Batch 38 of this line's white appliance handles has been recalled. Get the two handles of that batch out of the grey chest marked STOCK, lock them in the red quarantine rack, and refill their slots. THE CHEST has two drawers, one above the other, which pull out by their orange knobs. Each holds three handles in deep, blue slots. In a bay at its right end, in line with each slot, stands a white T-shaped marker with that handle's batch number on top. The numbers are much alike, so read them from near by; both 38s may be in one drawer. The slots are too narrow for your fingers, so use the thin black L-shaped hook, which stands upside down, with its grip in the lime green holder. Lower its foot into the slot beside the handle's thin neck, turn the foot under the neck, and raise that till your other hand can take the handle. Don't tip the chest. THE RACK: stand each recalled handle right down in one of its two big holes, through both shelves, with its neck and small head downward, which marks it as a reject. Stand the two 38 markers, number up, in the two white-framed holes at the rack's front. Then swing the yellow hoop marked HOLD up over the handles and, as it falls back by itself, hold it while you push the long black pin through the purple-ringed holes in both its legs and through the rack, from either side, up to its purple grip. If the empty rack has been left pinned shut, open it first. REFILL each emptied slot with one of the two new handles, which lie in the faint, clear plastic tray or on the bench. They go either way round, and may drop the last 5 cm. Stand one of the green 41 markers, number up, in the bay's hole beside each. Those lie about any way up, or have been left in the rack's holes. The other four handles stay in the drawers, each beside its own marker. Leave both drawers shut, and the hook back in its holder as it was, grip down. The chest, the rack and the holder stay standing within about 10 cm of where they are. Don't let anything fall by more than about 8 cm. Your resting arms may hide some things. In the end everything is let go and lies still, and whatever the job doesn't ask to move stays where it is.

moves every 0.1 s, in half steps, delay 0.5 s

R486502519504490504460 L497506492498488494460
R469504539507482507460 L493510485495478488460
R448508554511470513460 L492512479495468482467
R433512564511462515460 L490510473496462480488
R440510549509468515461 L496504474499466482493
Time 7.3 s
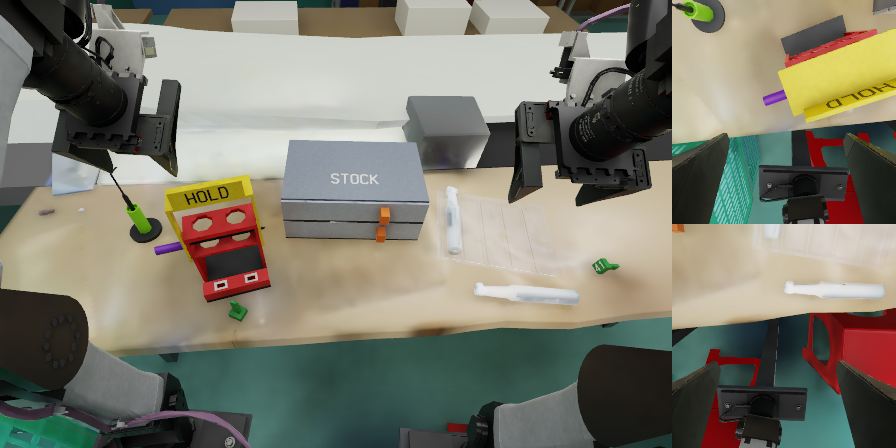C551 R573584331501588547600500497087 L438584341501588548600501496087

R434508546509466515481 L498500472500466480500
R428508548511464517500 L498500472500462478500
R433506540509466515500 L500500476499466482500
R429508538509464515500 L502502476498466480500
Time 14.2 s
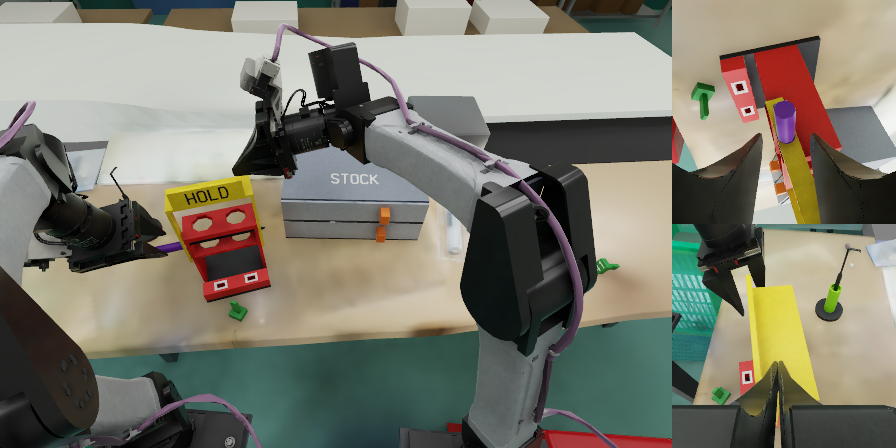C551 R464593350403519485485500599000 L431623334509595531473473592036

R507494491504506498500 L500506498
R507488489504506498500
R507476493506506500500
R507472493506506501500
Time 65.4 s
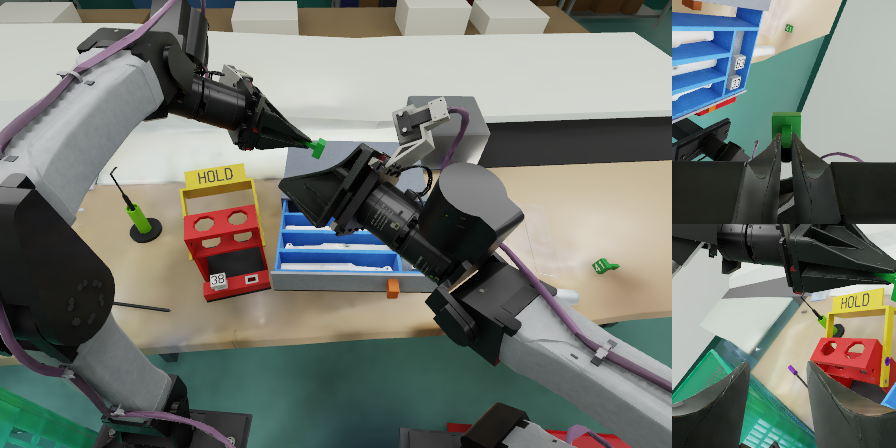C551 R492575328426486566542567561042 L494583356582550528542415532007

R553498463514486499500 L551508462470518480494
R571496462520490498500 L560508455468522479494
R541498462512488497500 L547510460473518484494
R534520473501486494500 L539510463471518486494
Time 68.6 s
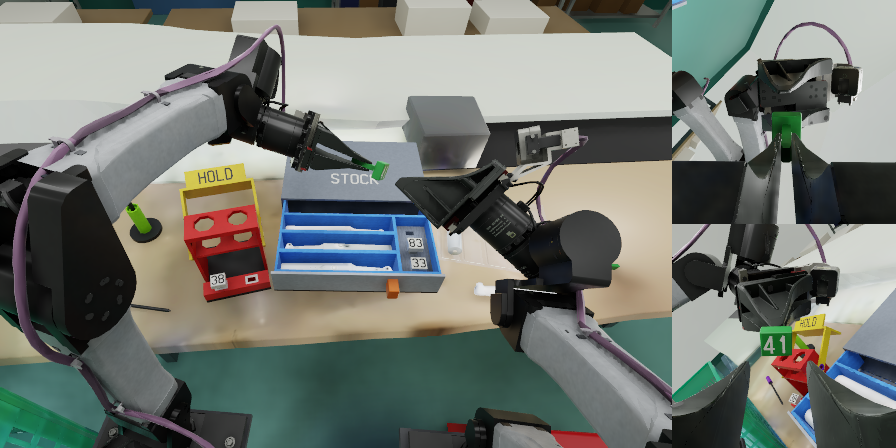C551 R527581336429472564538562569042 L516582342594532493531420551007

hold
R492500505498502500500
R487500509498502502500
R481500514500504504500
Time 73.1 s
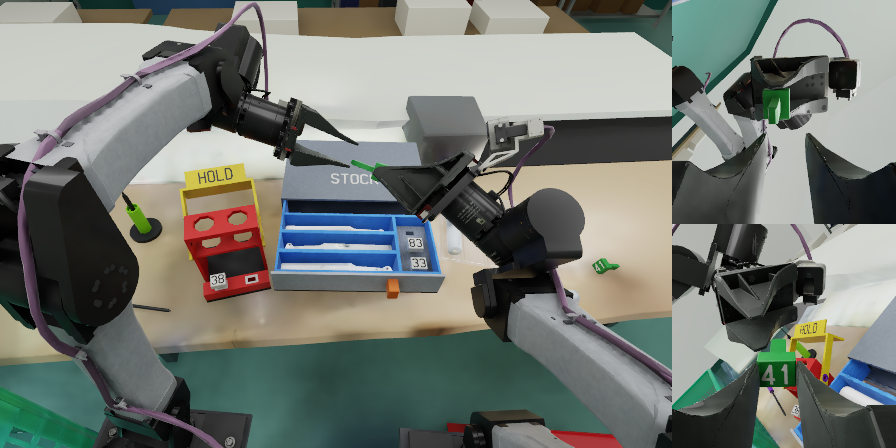C551 R520582341430478568540567562026 L507579343593536495533422554031

R528518518489506459490 L405546498528480548500
R530520522488506457490 L405550492524480548500
R533526529486508457490 L403558490518480549500
R535532533484510457490 L401560492516480549500
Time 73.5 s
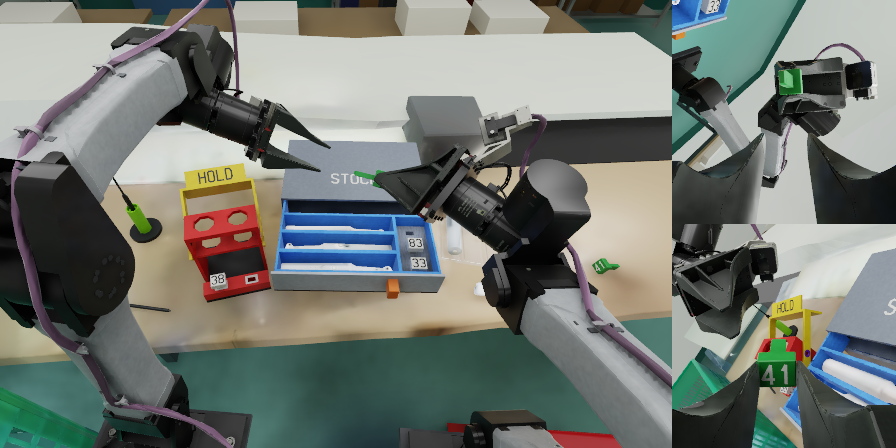C551 R522587343431496572549570551026 L498583346589546502539422549032

R535536533482510457490 L401560494516480551500
R535536533480510457490 L399556496518480551500
R531536532478510458490 L399552496520480550500
R529536532478510458490 L397550495520478550500
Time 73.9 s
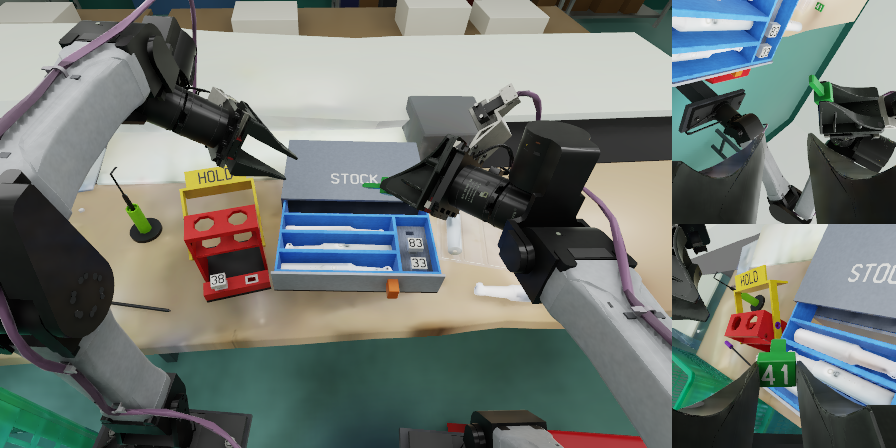C551 R525591344435525572566564538026 L484589346574564520552426543032

R529538532476510458490 L397550493518478551500
R531540530474510458490 L397550493516478551500
R533542529474512458490 L395552493516476551500
R533542529475512460490 L395552491514476551500
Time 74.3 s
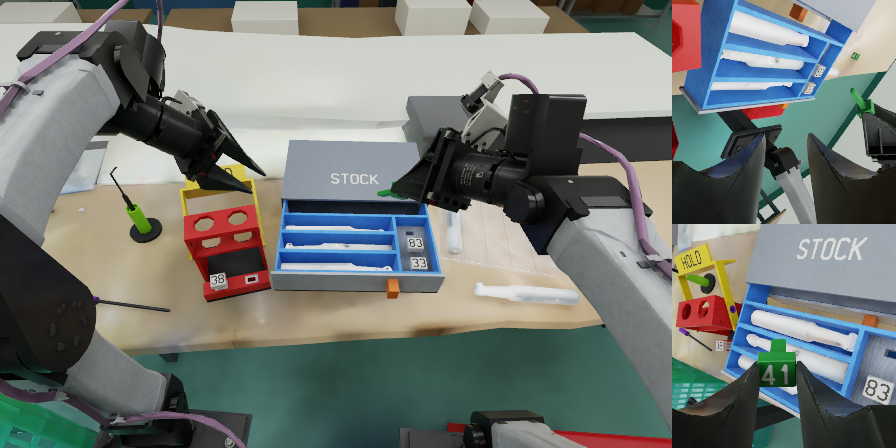C551 R530596346445546570579555526026 L472595347558575532562434542032

R533542529473512460490 L393550487514476551500
R534542527471512460490 L393548487514476551500
R532542527471512460490 L391550487512476551500
R532542527473512460490 L393552487510474551500
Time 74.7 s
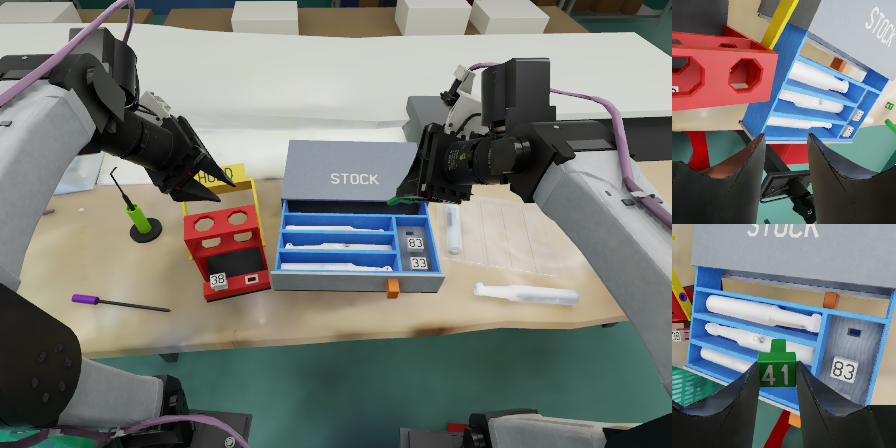C551 R533602349462570561592537514026 L457601347533581549573445541032

R528558526477510466490 L395556491508474549500
R524572520482510471490 L397560495504472548500
R519560510486508481490 L419548491499478536500
R510556505491504491490 L423552494497476534500
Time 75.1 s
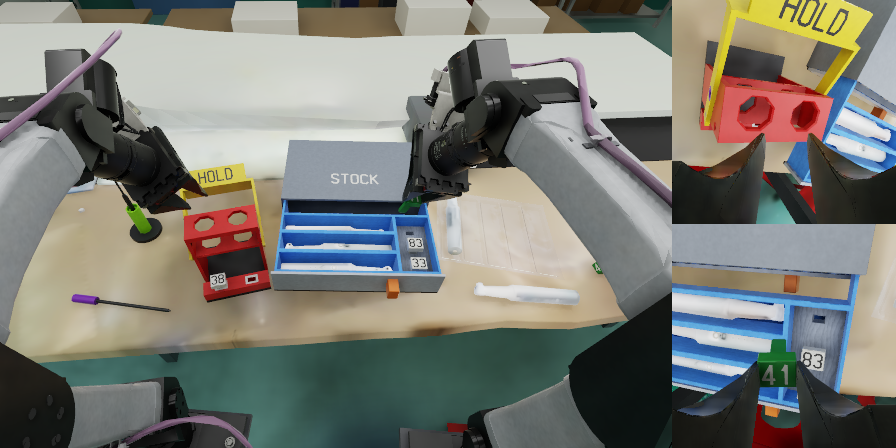C551 R537607352481586548598519505026 L443607348508578562580457543032

R506558501494504497490 L420556507499474536500
R503564492490502497490 L428558502495474533500
R505552488488502497490 L430570504489472531500
R503538490492502499490 L429574512489472531500
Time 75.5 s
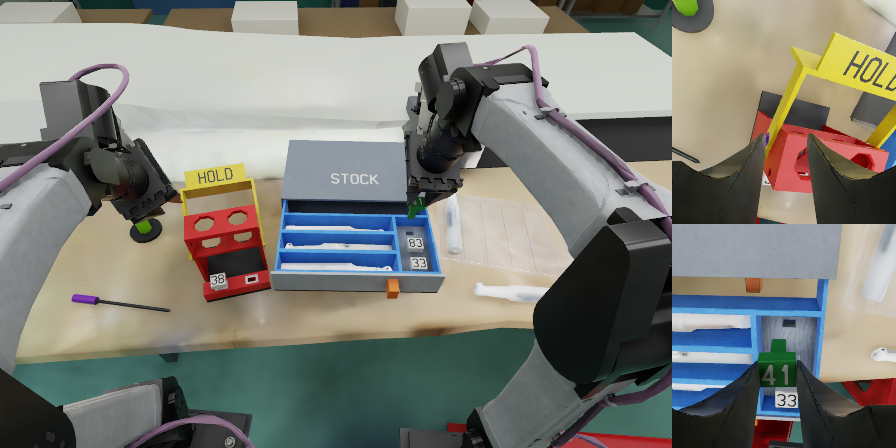C551 R540614355496591541600505501026 L432613350488573568582469548032

R501534492492502499490 L431574512489472531500
R501532490490502499490 L436572507486476527500
R501530490492500501490 L444560505488478525500
R499530490492500501490 L450550504490482523500
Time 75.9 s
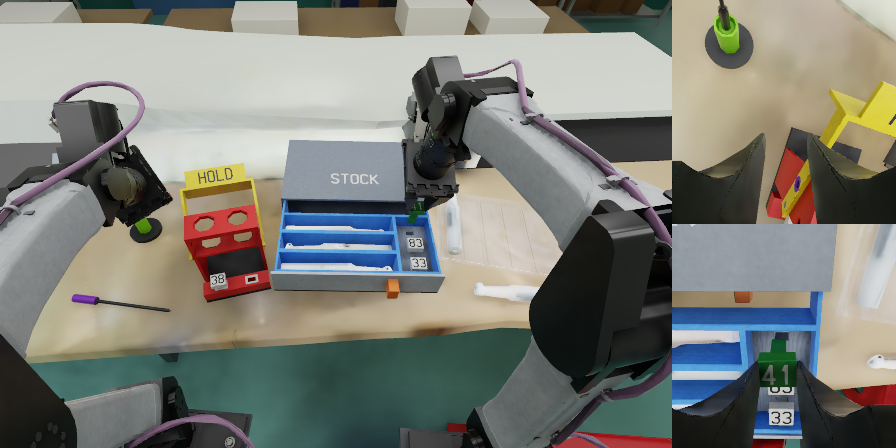C551 R541618356499591541600502500026 L423618355470566569581479555032

R499528492492500501490 L456546498490484519500
R500516496 L465542491487486515500
R498512498 L469534489489490511500
R498508498 L471526490491492509500
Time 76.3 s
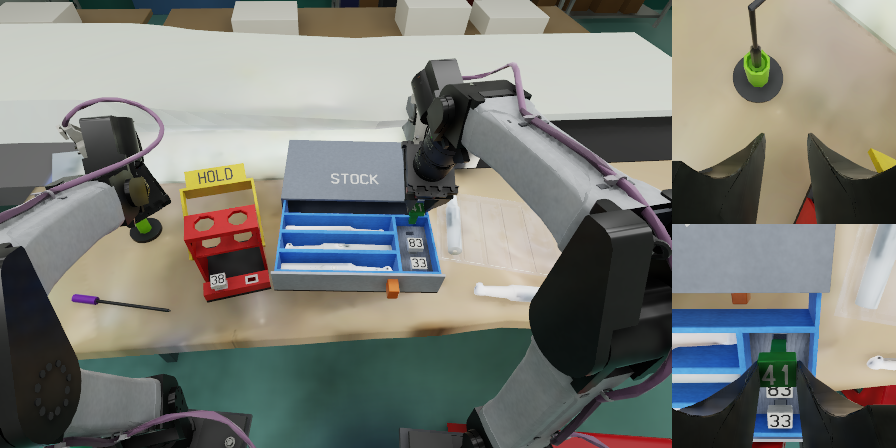C551 R542619356499591541600501499026 L413626362453560564575490565032

R498504500 L473518494493494507500
L474516496493494507500
L470508500495492506500
L466500505499492508500
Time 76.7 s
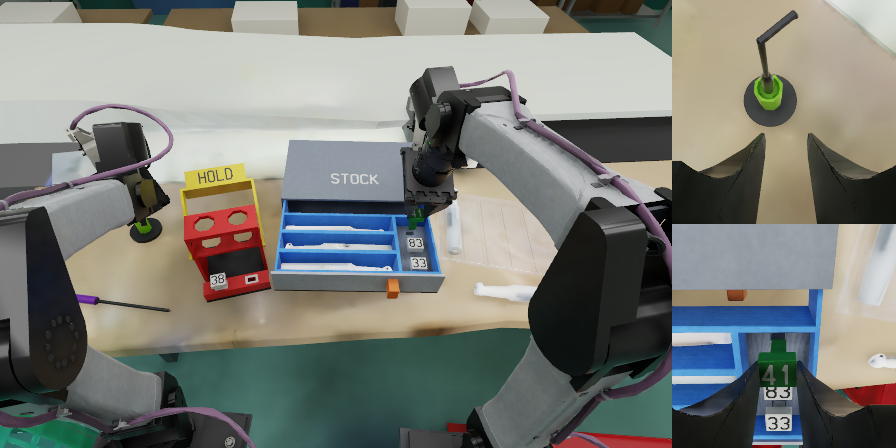C551 R542622355500592539600500499026 L409631365446558561573495569032

L464494505501492508500
L468492501500492506500
L472492496499492506500
L476492496499494506500
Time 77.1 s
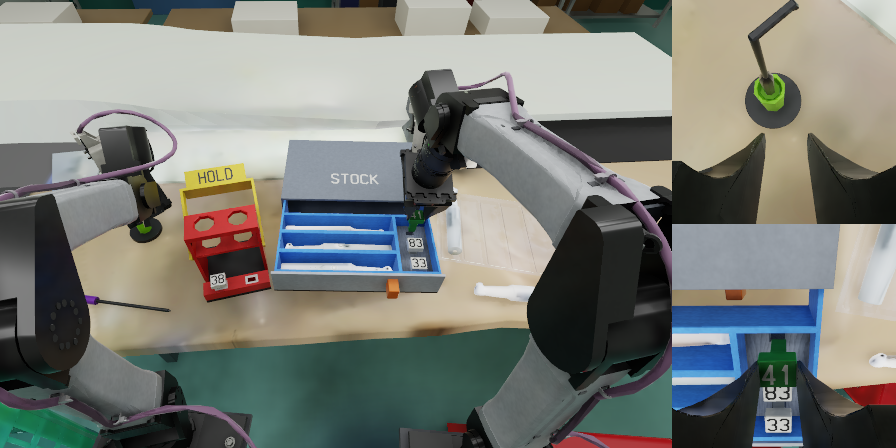C551 R542622355500592538600500499026 L408634365446560559573498568032

L478494496499494506500
L477496494499494506500
L477498494499494506500
L482496496498494504500
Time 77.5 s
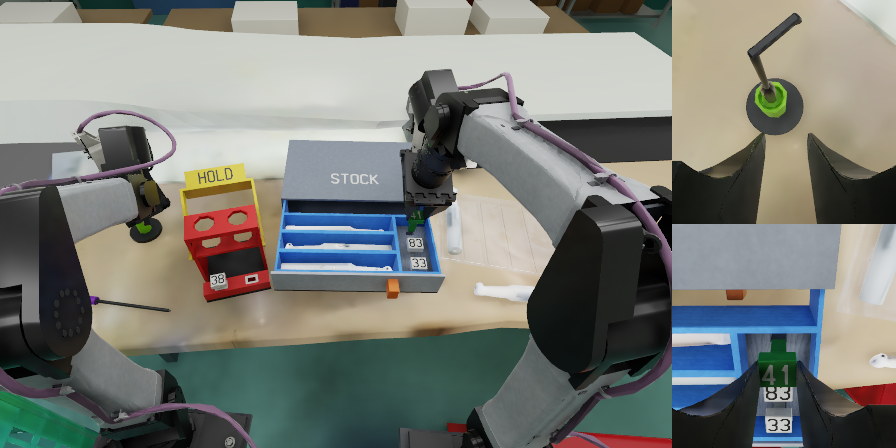C551 R542622355500593538600501499026 L407634367446559559573498569032

L488496497
L494496499
L498500498
hold
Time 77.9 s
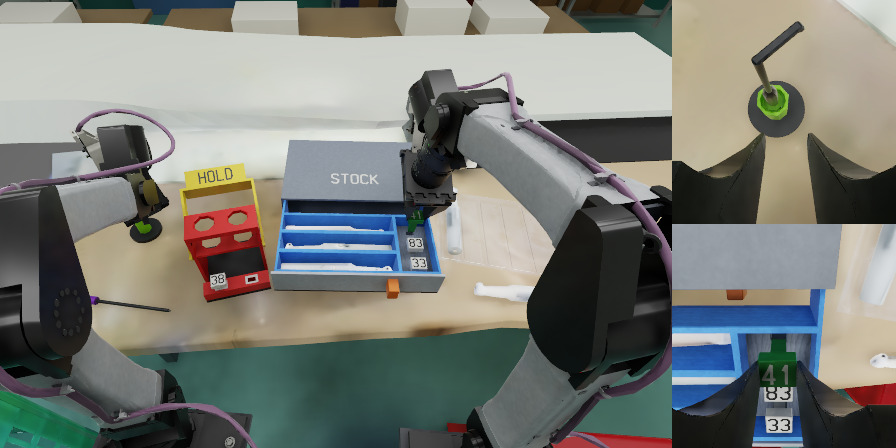C551 R542622355500593538600501500026 L405634366444559558572499569032

hold
hold
R498502500 L493500507500504500500
L485500513500508500500
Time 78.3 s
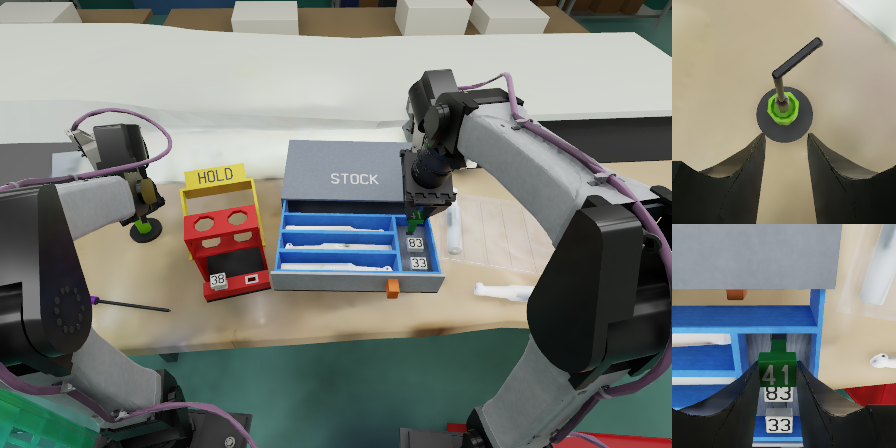C551 R542622355500593538600501499026 L404633366443558557571500571032

R498510500496500500490 L482500520502512500500
R500518498494500499490 L486498525502518500500
R500522498492500499490 L492498527502520498500
R500518498494500499490 L496498526502520498500
R500512498 L500498522502516498500
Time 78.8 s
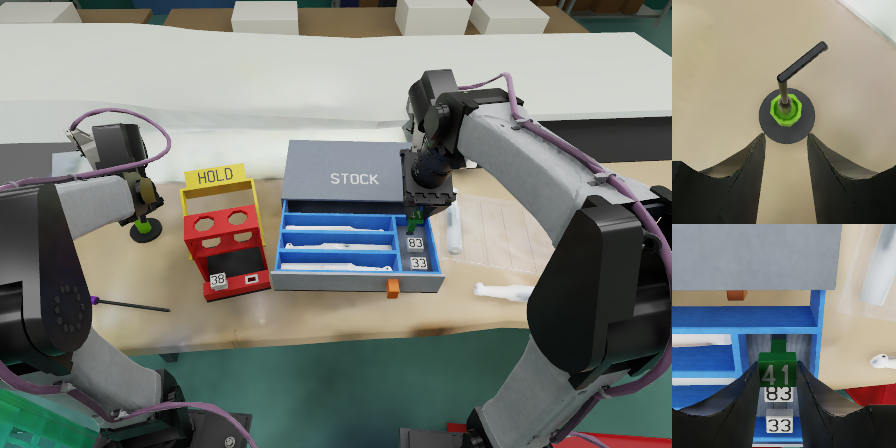C551 R542622355499592538600501499026 L403633366442558557571501571032

R500512498496500498490 L505500516502514498500
R500516498494500499490 L509500513502510498500
R500516498 L511500511502508498500
R500516498494500499490 L509500509502506498500
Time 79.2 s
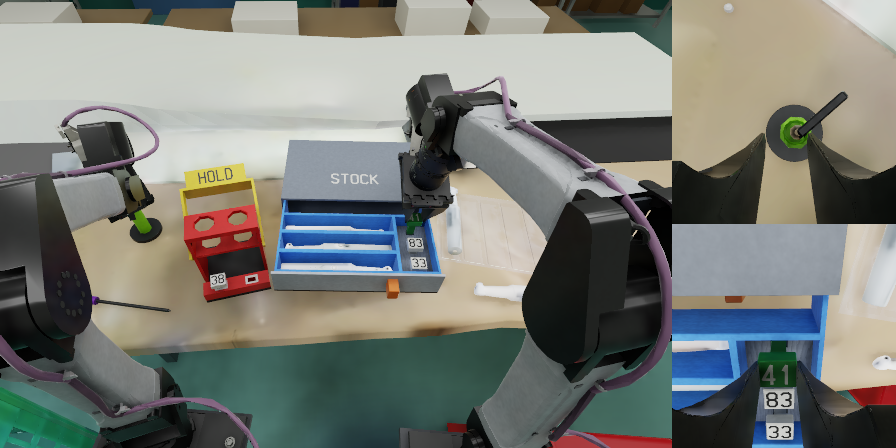C551 R541625356500593536600500499026 L398633369444557559573502568032

R500514498 L509500509502506496500
R500512498 L509498509502506496500
R500506498 L509500507502506498500
R500506496 L506502503
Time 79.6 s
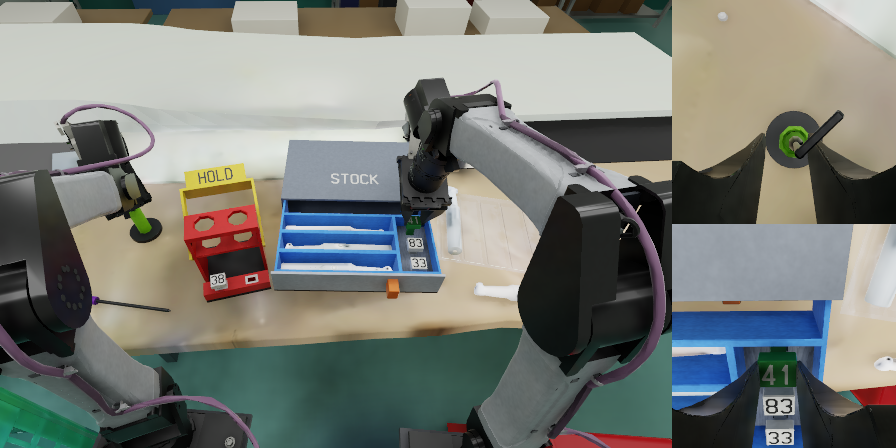C551 R541627356500594533600500499026 L397633370446558561576502565032

R502506496 L504502500
R502504496
R500504496
hold
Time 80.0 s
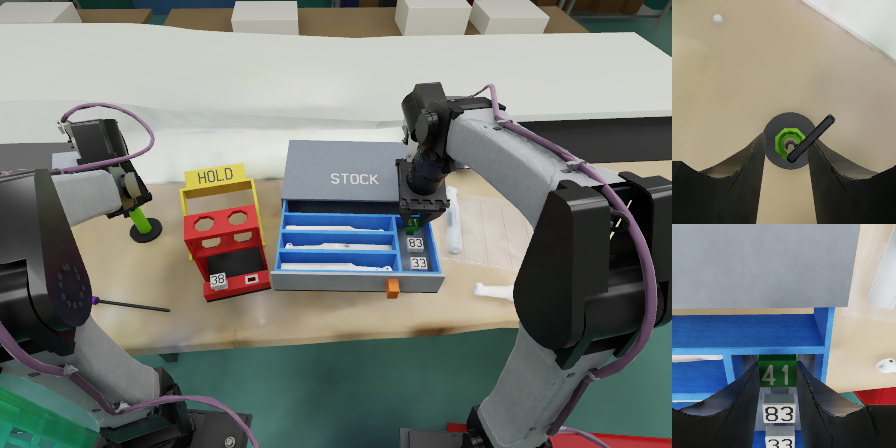C551 R541629356501595532600500499026 L398632371447558563577501564032

hold
hold
hold
hold
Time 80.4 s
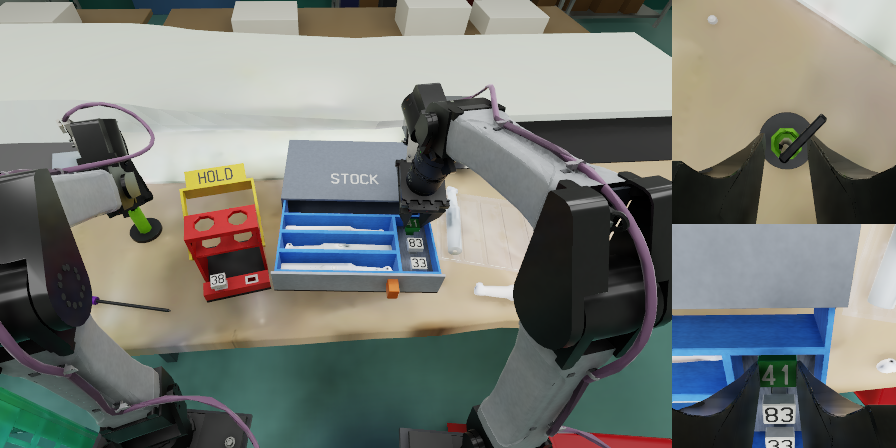C551 R541629356501595532600500499026 L398632371449558563578500563032

L502504498
L502504498
L502504498
L502504496500498500468
L502504496500498500468
L502504496498498498486
L502504496498498498492
L502504496498498500492
L500504496498500500492
L500484496500498500492
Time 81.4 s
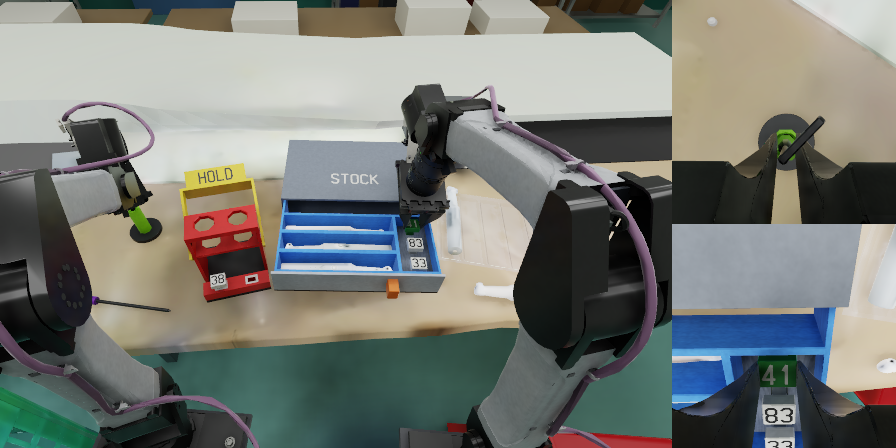C551 R541629356501595532600500499026 L398632371448557564578500563011

L500464494502498500492
L500450496
L498436502506500501492
L497426510510500503491
L495416516512500505491
L494408519515500507491
L494404519517500507491
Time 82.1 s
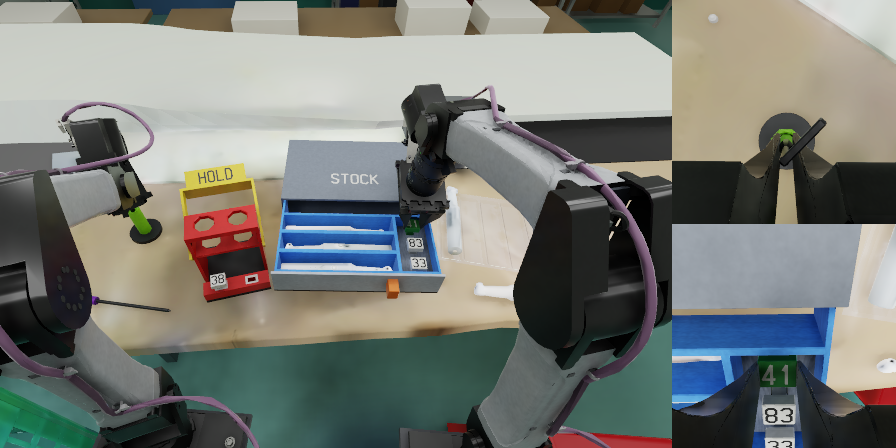C551 R541630356501595532600500499026 L399632370449559563578501563009

L492404519517500507491
L492404519517500507491
L494402521515500507491
L494400519515500507491
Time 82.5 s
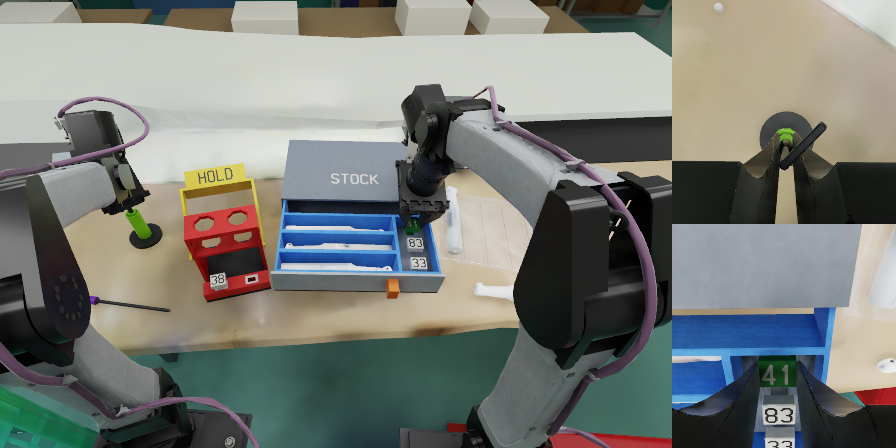C551 R541630356501595532600500499026 L399629368450562560577502563009

L494392519517500507491
L493388517517500507491
L492410519517500507491
L492434519514500505491
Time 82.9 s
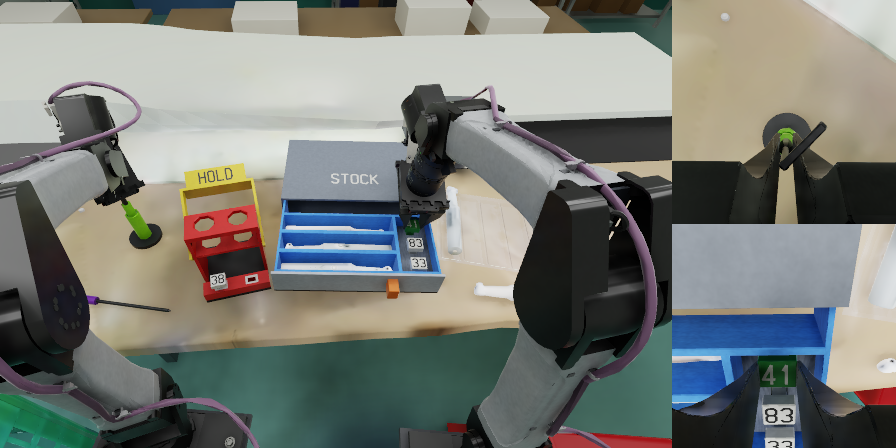C551 R541630356501595532600500499026 L399623368449562560577502563009

L493458515510500503491
L495462514508500503491
L495464514508502503491
L495464514508500503491
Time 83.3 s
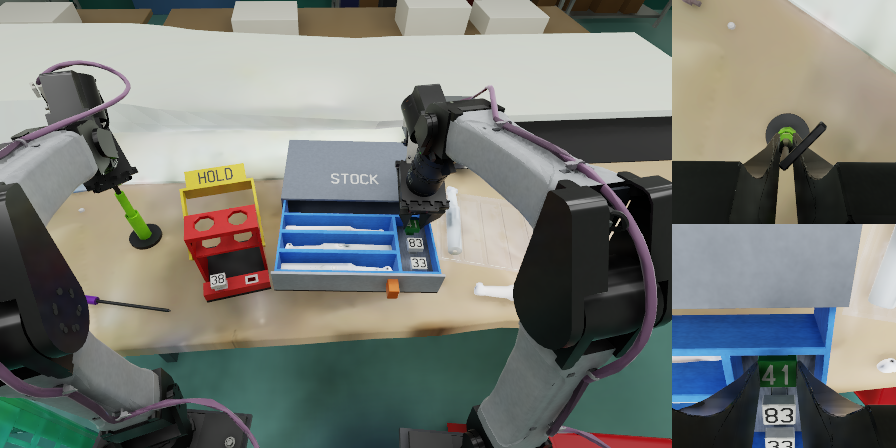C551 R541630356501595532600500499026 L399616368449562560577502563009

L497464514508502503491
L497464514508502503491
L495464514508500503491
L497470510508500503491
L499484506
L498492502
L498494502
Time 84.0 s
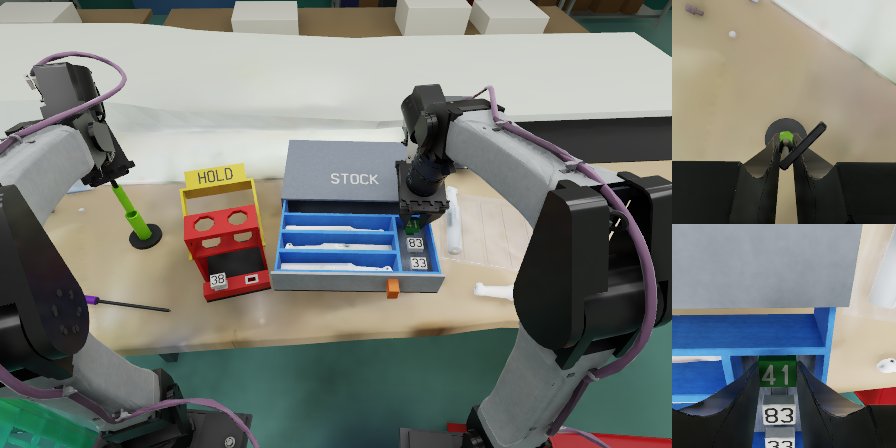C551 R541630356501595532600499499026 L399613369449561561577501563009

L500494502
L500494502
L498494500
L498494500
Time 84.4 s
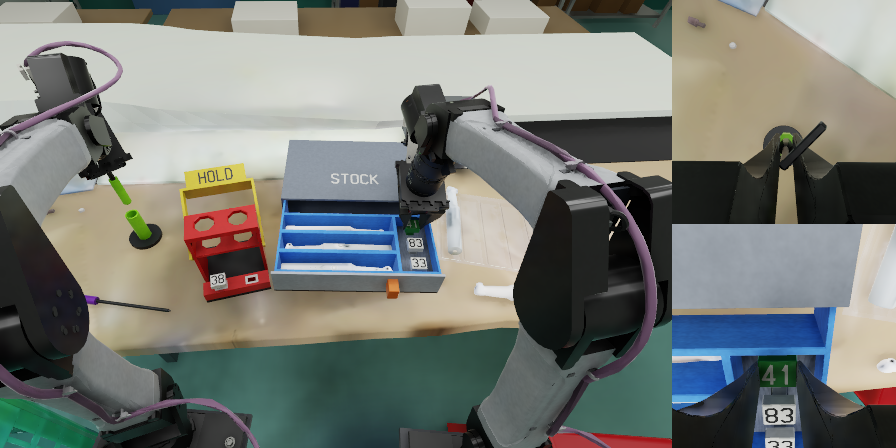C551 R541630356501595532600499499026 L398610371449559563577500563009

L500496500
hold
hold
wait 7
R500500500498500500517
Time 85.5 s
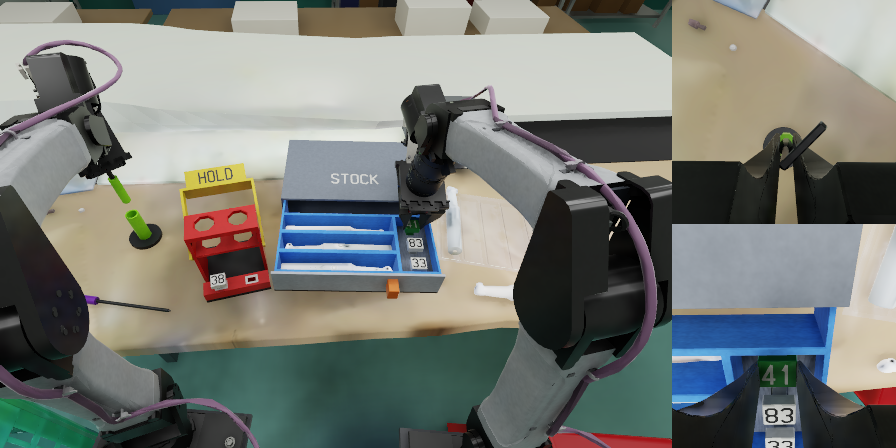C551 R541630356501595532600499499026 L398609371448558563577500564009

R502500502498500500517
R500498504500500500515
R501498508
R501498508
R501498508
R501498508
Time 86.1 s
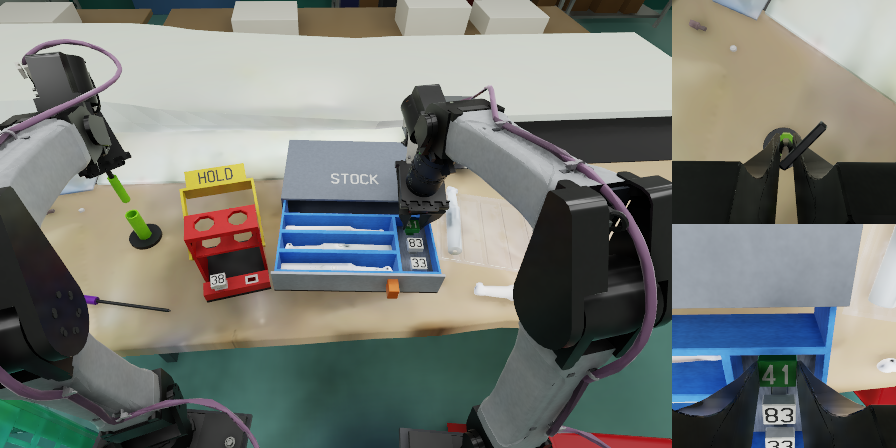C551 R541630354501595530600499499041 L398609371448558563577500564009

R501468514512500503500 L515492487503502494491
R504436520522502504500 L530482475507504487491
R504424522525502506500 L534482473507504485491
R504412520527504508500 L551488464508506477491
R501410516523504508500 L563498459505506469491
R501416510519506510500 L574498452507508465491
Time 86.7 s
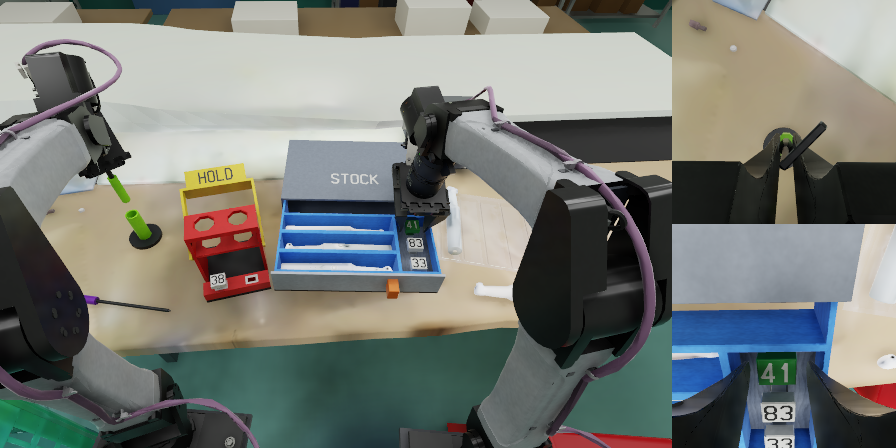C551 R541630355501595530600499499042 L398609371448557563577500564009

R502432506515506509500 L562504469508508471491
R497450506515510515500 L570508474505508467491
R493464511514512521500 L582514471503510462491
R489470513514516527500 L590510468502510458491
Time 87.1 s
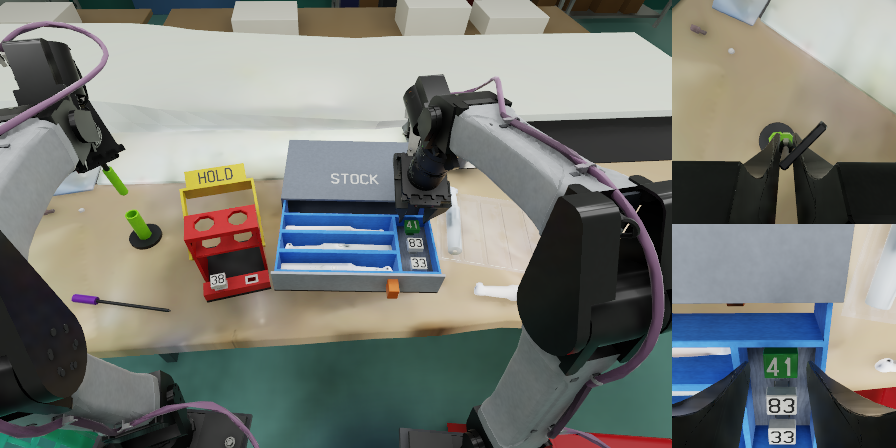C551 R541623357499593537600501499042 L403600365452555568578492562009

R491478511513518531500 L596502474504510453491
R490484505509520533500 L603504481502508450491
R492488501507518532500 L594506492500508454491
R492484501507518534500 L594496500500506452491
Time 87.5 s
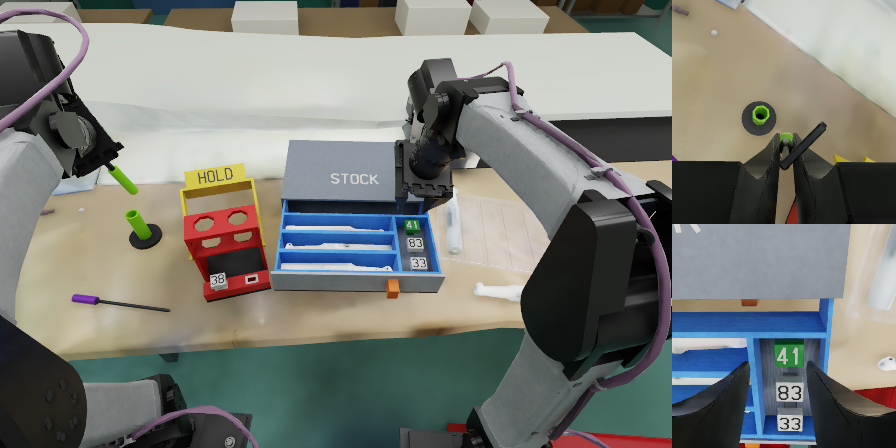C551 R539619359495591541600507497042 L411595358459556572577479560009

R490480501507518536500 L598488502502506452491
R494476499507518532500 L589486505502506456491
R492472499509516533500 L590490500498504454491
R492468501509516535500 L594488500496504452491
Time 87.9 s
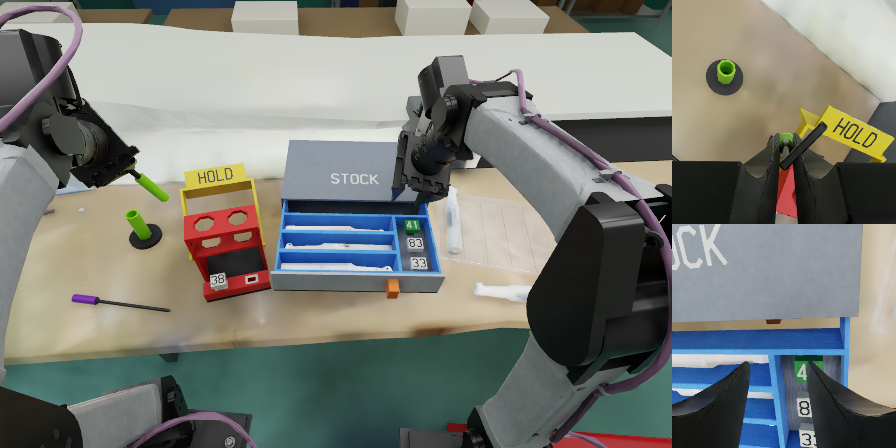C551 R536619362485588546597522489042 L425595353473562574574464557009

R494470497507516534500 L586490501496504456491
R494464497507514536500 L589490503496504454491
R492460499509514537500 L594494500494506450491
R496460498509512533500 L586494499492506454491
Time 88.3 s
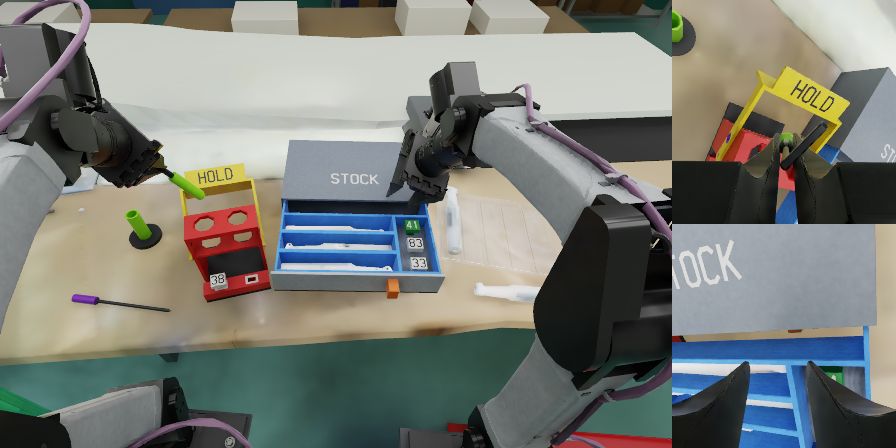C551 R534619364477584550592535483042 L435593353485565575568452555009

R496458496507512536500 L590494497492506452491
R496454496507512540500 L596492496492506451491
R498458494507510536500 L588496497490506457491
R497454488507508536500 L590496497490504455491
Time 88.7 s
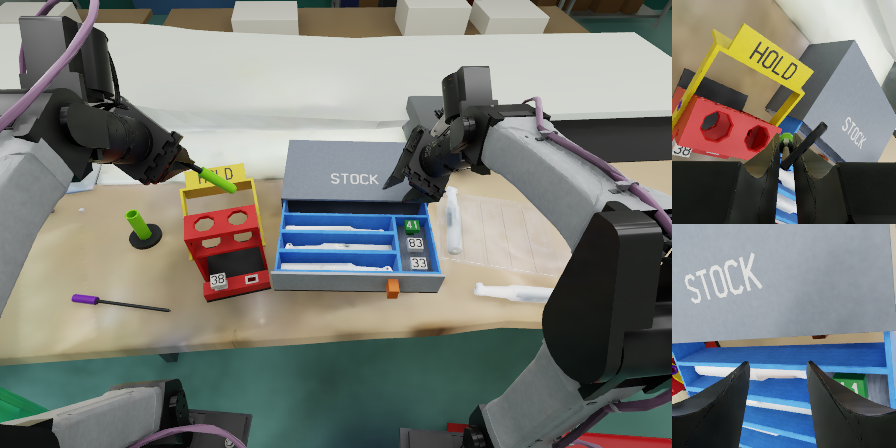C551 R532616367467576556582552477042 L449590353501566575558438553009

R497450488507508540500 L594496496490504453491
R499452488507506536500 L584502495488504457491
R501450484505506538500 L586512491484506455491
R498446480505504540500 L591516488482506453491
